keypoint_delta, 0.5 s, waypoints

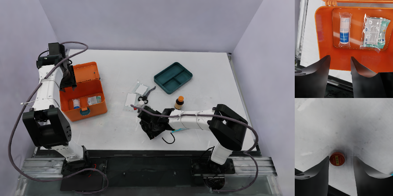R 54 916 354, -24 93 29, 78 1 62, 36. L -356 740 506, -22 90 36, 94 10 32, 33. Camera 940, 3 85 52, 100 -3 0

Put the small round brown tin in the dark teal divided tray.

R494491492502505487518503500 L500500500504501501496500498
